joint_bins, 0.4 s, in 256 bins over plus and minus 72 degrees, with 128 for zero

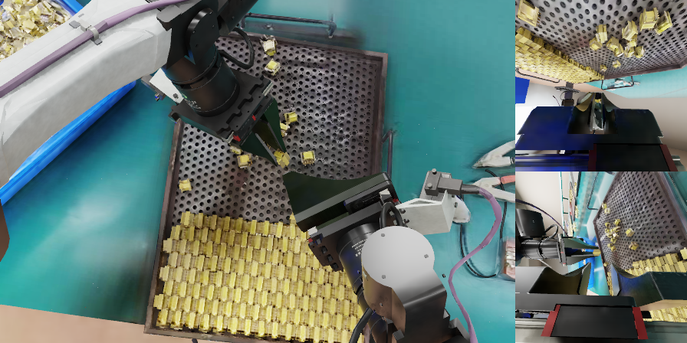R joints 42 98 42 32 7 77, 336 12 113, 75 52 -40, -16 -45 -88, 41. L joints -20 125 104 -67 27 -93, 372 63 101, -12 -43 -89, 96 -29 2, 12. Camera 154 8 751, 28 9 -96, 31 -95 0

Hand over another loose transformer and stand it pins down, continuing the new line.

128 128 128 127 129 128 121 128 128 129 127 128 128 0
